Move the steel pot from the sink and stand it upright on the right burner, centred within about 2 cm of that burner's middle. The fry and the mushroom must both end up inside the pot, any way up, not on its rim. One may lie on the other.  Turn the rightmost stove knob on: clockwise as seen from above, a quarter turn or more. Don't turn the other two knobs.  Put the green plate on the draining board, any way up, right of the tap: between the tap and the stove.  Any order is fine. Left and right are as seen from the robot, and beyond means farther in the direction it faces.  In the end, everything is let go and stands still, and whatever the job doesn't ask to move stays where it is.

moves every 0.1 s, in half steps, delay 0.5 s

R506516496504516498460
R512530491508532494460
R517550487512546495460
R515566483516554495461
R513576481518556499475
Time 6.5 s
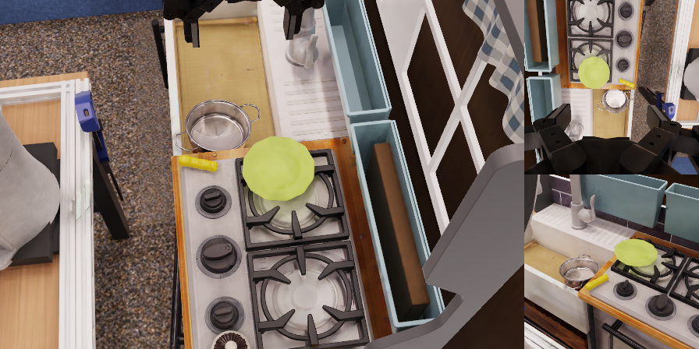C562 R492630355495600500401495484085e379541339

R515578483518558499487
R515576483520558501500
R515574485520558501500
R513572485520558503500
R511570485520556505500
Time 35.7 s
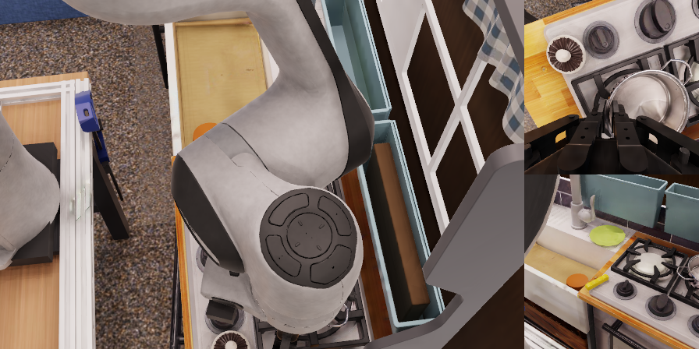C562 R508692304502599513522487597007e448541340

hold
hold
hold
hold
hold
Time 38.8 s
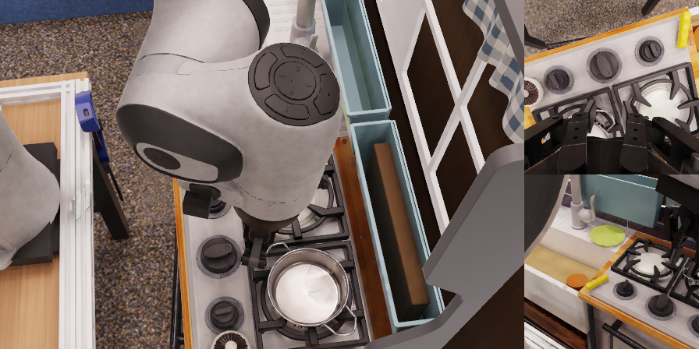C562 R495684329491599507518494598031e425535335

R446494583498500508500
R457492564498500506500
R463502552498502506500
R468510542498502506500
R470516537500504506500
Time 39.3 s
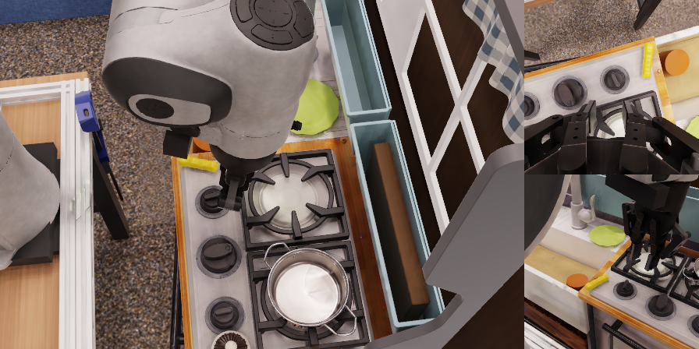C562 R487685346486599506515497599031e421534336

R472520531498504506500
R479522525498504506500
R483524521496502504500
R487524517496502504500e528502533
R487524517496502504500
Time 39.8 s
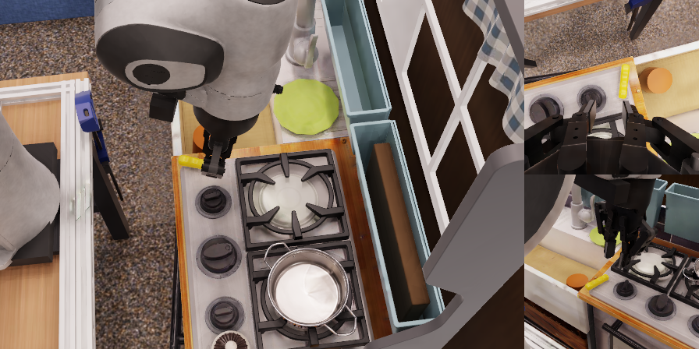C562 R482686355483598504513498599031e420534338

R487524513496500504500
R490522505
R494516500
R498512496
R500508496
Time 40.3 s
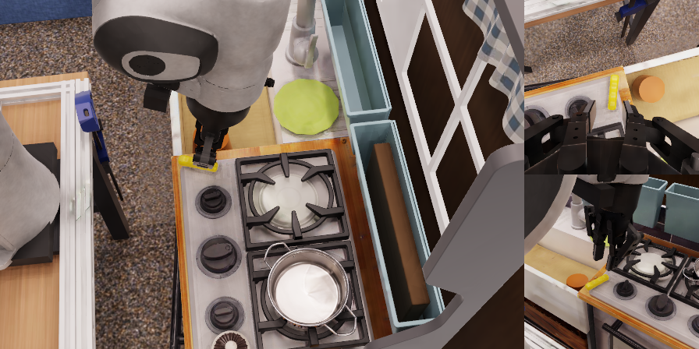C562 R479688360481598505515498599031e422534340

R500506498
R500506498
R500506498
R500504498
hold
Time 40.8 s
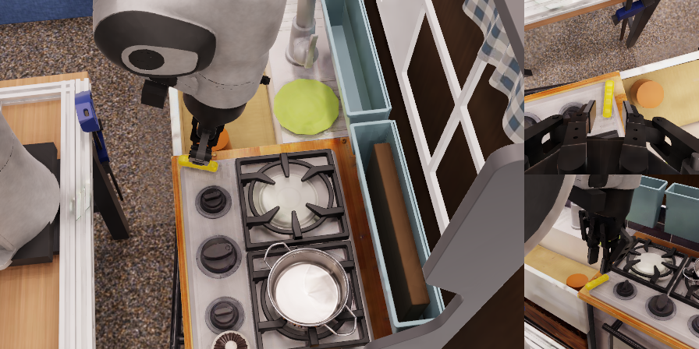C562 R477690361480598504515499599031e425534343

hold
hold
hold
hold
hold
hold
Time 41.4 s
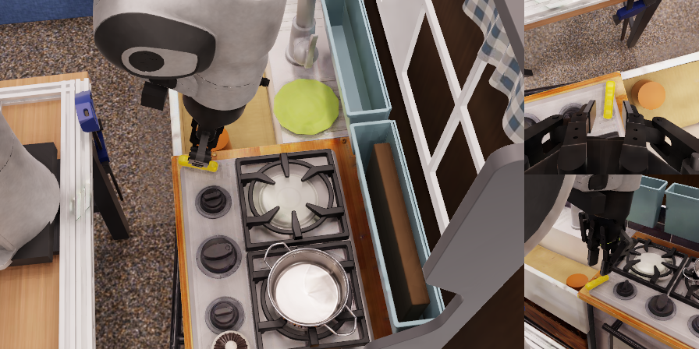C562 R477691360479598503514500599031e426535344

R500518500
R496536502
R492548500
R486554499
R486544501
R490532503
R496518506
R502508508
R502502508
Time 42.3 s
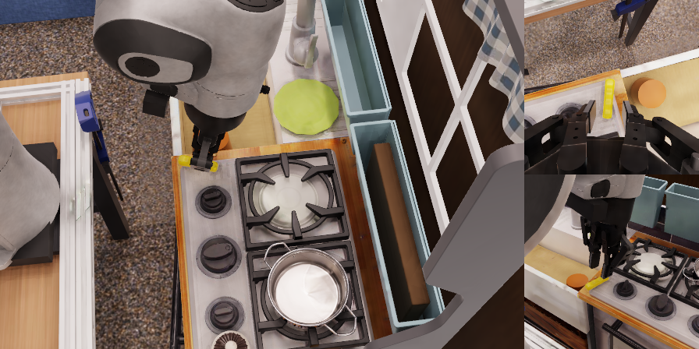C562 R477696360480598505515498599031e431536347

R502500508
R500500508
R500500508
R500500506
hold
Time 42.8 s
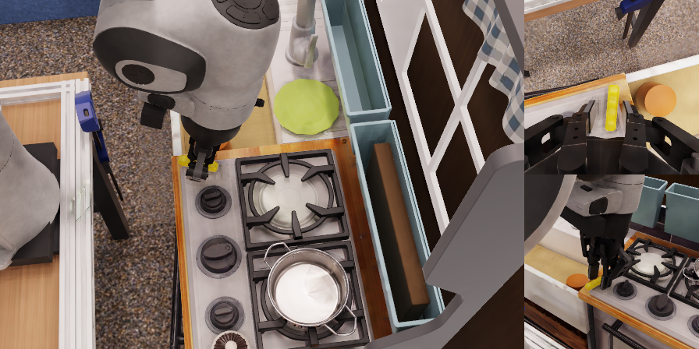C562 R476699360479598503515500599031e436537350

R502500500498502500469
R502500498498502500469
R502500496498502500469
R500498496498502500483
R500496498498502500488
R498496498498502500488
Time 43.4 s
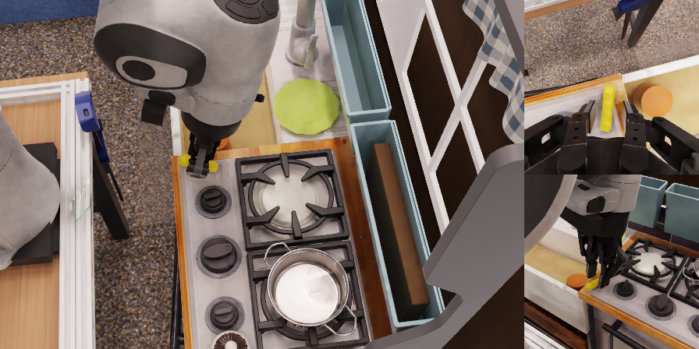C562 R476699361480598503513499599024e436537351

R498482500498500500488
R498470500
R498436502
R496402506
R494408508
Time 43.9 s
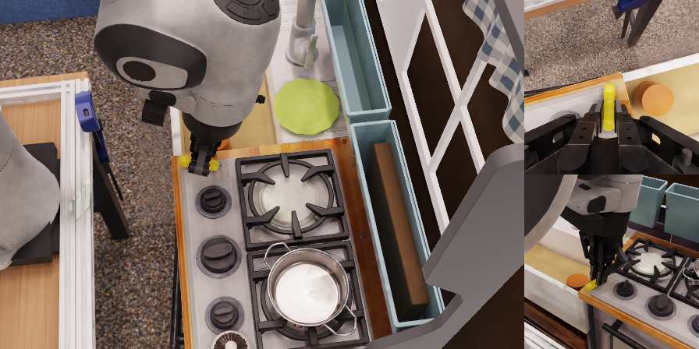C562 R476699361480598503515500599012e435537350

R494426506508502498490
R490452499506502496490
R482476493
R479488489
R479492489
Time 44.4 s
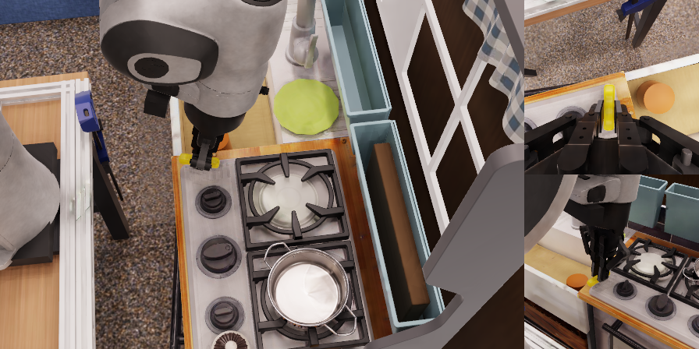C562 R477693361478598500514503599012e431536347

R482490493
R490488497
R496488502
R500492504
R500496504
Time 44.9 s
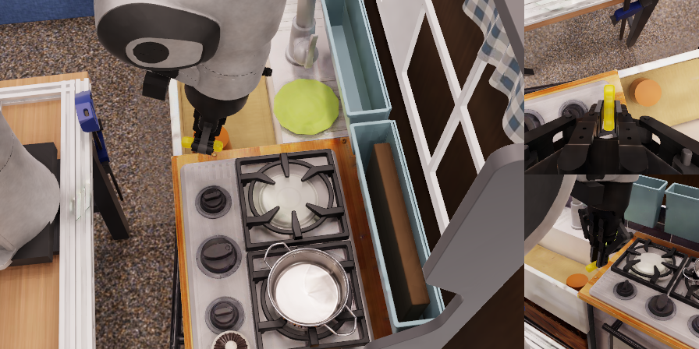C562 R477688361480598502514501599012e422534341

hold
R500504500
R500506498
R502506498
R502506498
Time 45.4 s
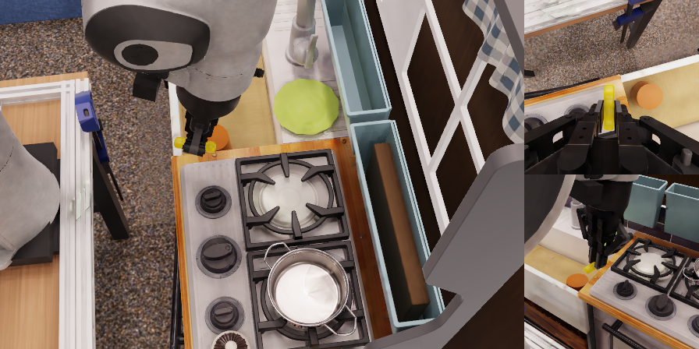C562 R476686361480598503515499599012e418534339

R502504498
R502504498
R502504498
R502504498
R521472473500488496490
R541438448502476492490
R558436431505470488490
R568442423509470486490
R568458423511472487490
R547474444508478490490
R547486444506478492490
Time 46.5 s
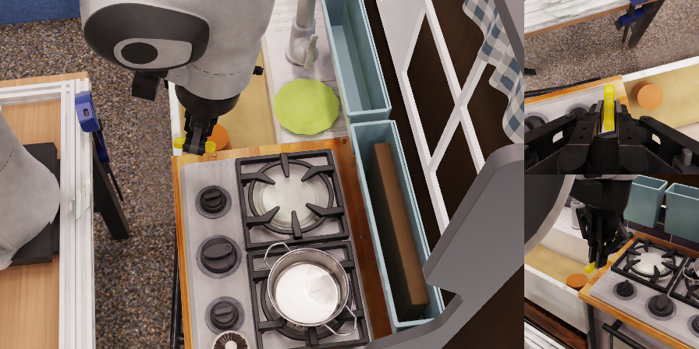C562 R478684356481598500508502600012e416534338

R551490443504474492490
R562494431503472490490
R555498441502478492490
R559504435501478490490
R564506431501474490490
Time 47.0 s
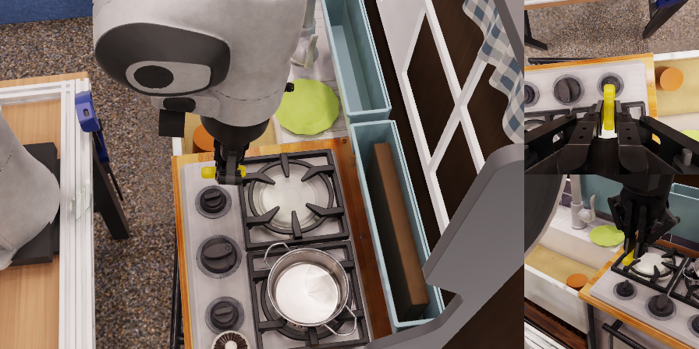C562 R488679344488599501495498600012e413534334

R570506421501472490490
R559506435500478492490
R561504433498478492490
R565504433501476490490
R567504433501476490490
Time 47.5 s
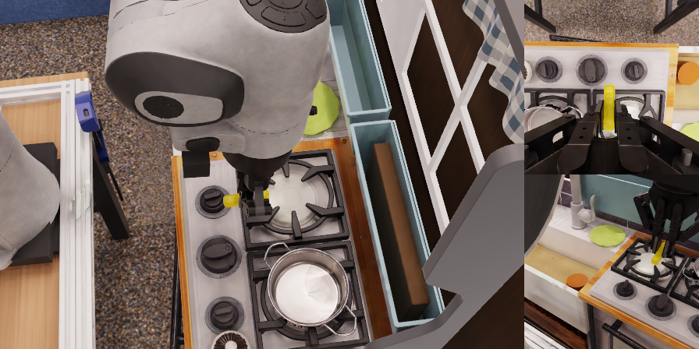C562 R495678334492600501483497599012e416534334

R563518437501478490490
R557532445500480492490
R542532462500486494490
R529540479498490496490
R520542491498494498490
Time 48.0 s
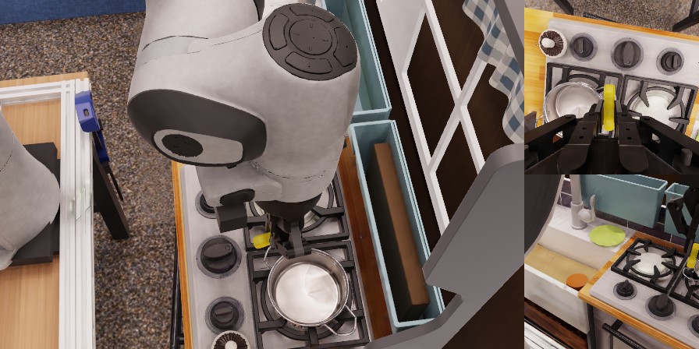C562 R504678322497600500470499595012e424535335

R516540501
R516532505
R518526505
R520522505500496496490
R520520503500496496490
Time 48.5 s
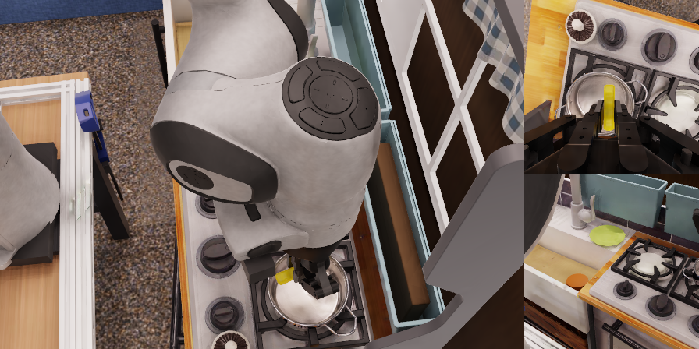C562 R509683315499600500463499593012e434537338

R520518501500496496490
R518516499498496496490
R518514497498496494490
R518514497500496494490
R518510495
